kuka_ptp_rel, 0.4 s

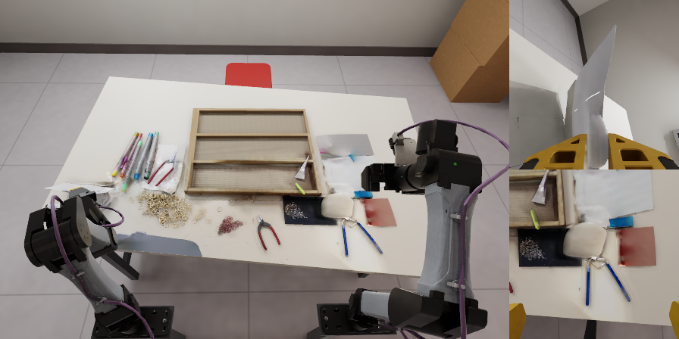R joints -13 78 97 -84 -7 -10, 274 -355 303, 45 2 -89, -2 -100 -3, 93. L joints 26 110 26 74 -19 -70, 356 542 94, 70 70 -16, 39 -18 90, 9. Camera -109 -2 932, 55 -3 -83, -1 -100 2

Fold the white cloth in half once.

L: PTP_REL {A1 0.13, A2 -0.06, A3 -0.07, A4 -0.06, A5 0.24, A6 0.12}
L: GRIP(5.7)
